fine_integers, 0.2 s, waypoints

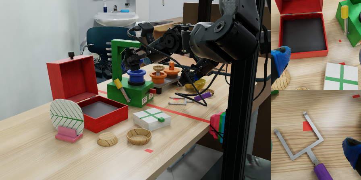R 258 -129 81, 68 -6 -73, -9 -100 0, 83. L 282 178 219, 84 -17 -51, -20 -98 0, 83. Camera -266 912 470, 56 -75 -34, -80 -60 -1
25817,-12863,8077,28830,-1338,11489,8315,28206,17766,21915,26291,-2645,15052,8332

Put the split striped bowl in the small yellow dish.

23971,-14997,7695,28840,-2850,10813,8315,28219,17790,21923,26297,-2643,15048,8412
